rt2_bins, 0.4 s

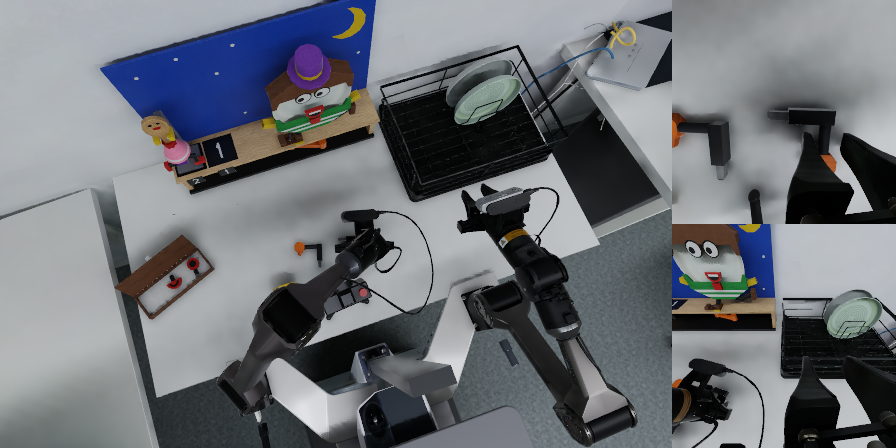R 218 -292 267, 88 0 -47, 1 -100 2, 35. L 233 -64 18, 19 -3 -98, -26 -97 -2, 35. Camera 23 72 1080, 26 -8 -96, -32 -95 0

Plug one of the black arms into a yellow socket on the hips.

0 128 128 128 128 128 128 166 127 128 128 129 129 127 179
